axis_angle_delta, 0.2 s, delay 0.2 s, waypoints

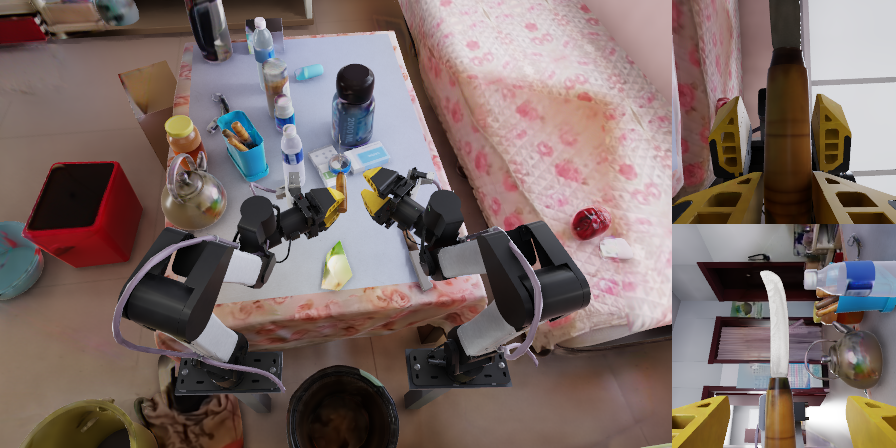R 342 -55 246, 68 73 1, 2 0 -100, 60. L 297 11 250, 48 -88 1, -3 0 100, 23. Camera -166 39 907, 53 -3 -85, -2 -100 2

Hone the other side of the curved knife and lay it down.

right rotation: 0.02 -1.00 0.04 0.7; gripper: 6.0
left position: 0.1 -0.1 -0.3; rotation: -0.03 0.90 -0.44 0.6; gripper: 0.0
